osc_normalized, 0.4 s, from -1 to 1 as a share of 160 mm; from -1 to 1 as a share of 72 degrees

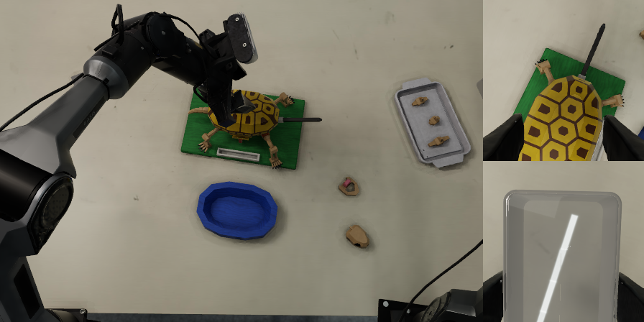R 411 -521 66, 27 8 -96, 25 -97 -1, 76. L 379 0 149, 8 -56 -82, -97 -22 5, 59. Camera 7 -7 865, 33 1 -94, 0 -100 -1

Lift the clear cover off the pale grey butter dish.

[0.000, -0.001, 0.004, 0.000, 0.000, 0.002, -1.00, 0.000, 0.000, 0.000, 0.000, 0.000, 0.000, -0.20]
